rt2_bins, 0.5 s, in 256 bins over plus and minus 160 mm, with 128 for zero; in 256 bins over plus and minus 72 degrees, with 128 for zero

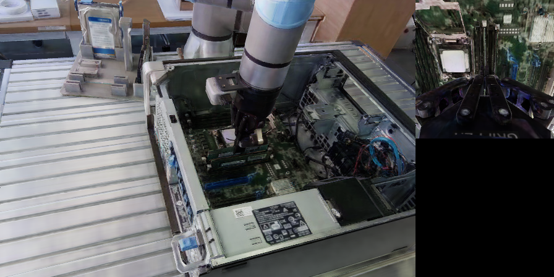R 392 -64 67, -1 -1 -100, 100 -2 -1, 1. Camera 756 -303 520, -63 29 -72, 30 95 12

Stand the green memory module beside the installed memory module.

0 126 126 125 128 128 128 255
